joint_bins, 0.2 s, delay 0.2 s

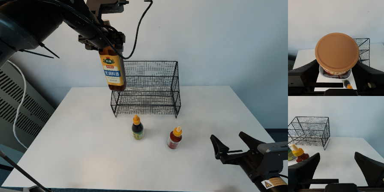R joints -2 -2 4 11 17 -13, 183 -276 165, 96 9 -27, 10 -99 1, 100. L joints -25 94 -110 11 64 -20, 422 142 388, 71 -10 -70, -12 -99 3, 72. Camera 14 14 555, 69 2 -72, 1 -100 -2

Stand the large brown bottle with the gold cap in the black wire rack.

128 128 128 128 128 128 255 124 136 120 136 132 120 83
